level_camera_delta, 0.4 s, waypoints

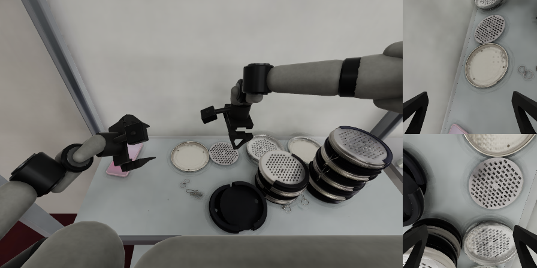R 113 456 448, -4 100 -1, -9 0 100, 89. L -140 415 377, 64 53 56, 24 55 -80, 89. Base. Camera 618, 2 71 71, 100 -2 0

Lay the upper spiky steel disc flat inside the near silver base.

R500500500500500500500 L500500500500500499500 B511503500
